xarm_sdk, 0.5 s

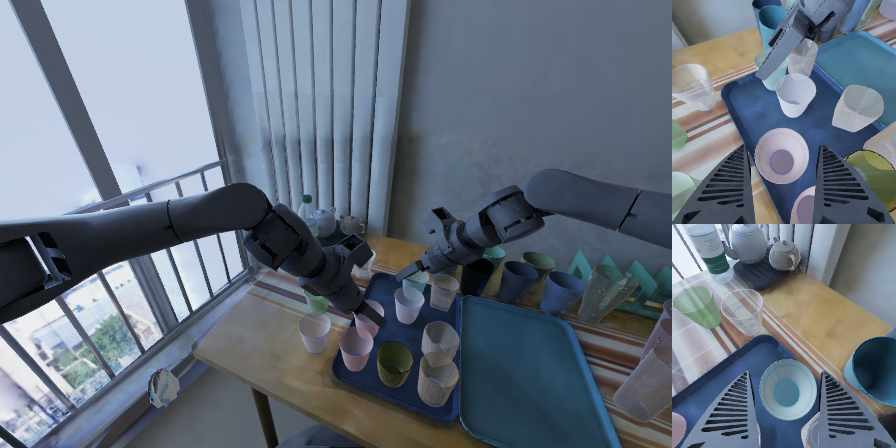R 469 -187 88, 51 25 -82, 43 -90 -1, 90. L 334 -45 91, 33 -47 -82, -82 -58 1, 92. Base. Camera -118 26 580, 87 1 -50, 0 -100 0
right.set_servo_cartesian([468.8, -186.6, 87.8, -179.6, -34.7, 25.0])
right.set_gripper_position(636)
left.set_servo_cartesian([333.9, -45.4, 90.7, 179.6, -35.1, -54.5])
left.set_gripper_position(652)
base.move(0.0, 0.0, 0.0)

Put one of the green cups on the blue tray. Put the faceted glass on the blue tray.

right.set_servo_cartesian([524.0, -112.6, 109.9, -179.9, -27.1, 42.4])
right.set_gripper_position(734)
left.set_servo_cartesian([379.0, 24.9, 115.1, 179.9, -34.8, -62.4])
left.set_gripper_position(699)
base.move(0.0, 0.0, -0.1)
